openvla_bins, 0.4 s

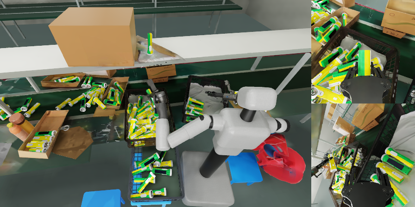R 462 -88 1333, -75 -17 64, 60 26 76, 58. L -48 -82 1313, -35 -16 92, 87 -41 26, 32. Camera 1195, 1 -67 -74

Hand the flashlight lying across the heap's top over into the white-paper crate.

121 127 126 127 126 133 204 134 123 128 130 128 127 0
